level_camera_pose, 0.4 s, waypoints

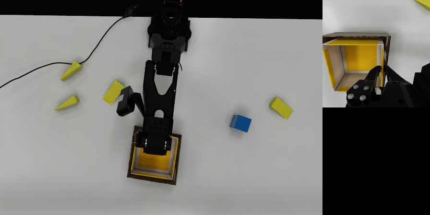R -7 665 -64, 0 100 -3, 14 3 99, 5. Camera 738, 1 100 2, 100 -1 0
R498666234500600497514503599005

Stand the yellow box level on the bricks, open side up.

R498666234500600496514504599020
